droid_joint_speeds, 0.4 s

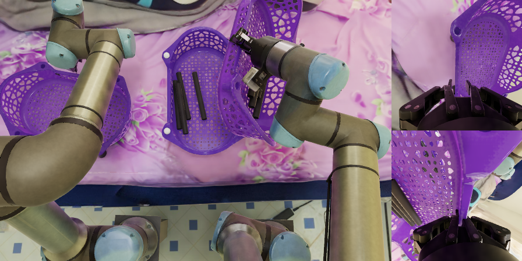R joints 74 -103 121 -149 -50 27, 551 -71 390, 65 49 -58, 16 66 73, 5. L joints 92 -67 93 -114 -71 -77, 599 471 151, -7 33 -94, -98 17 13, 40. Camera 121 13 1039, 26 2 -96, 3 -100 -2

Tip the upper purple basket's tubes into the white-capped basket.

[0.45, 0.24, -0.02, -0.57, 0.20, 0.51, 1.00, 0.00, 0.00, 0.00, 0.00, 0.00, 0.00, 0.55]
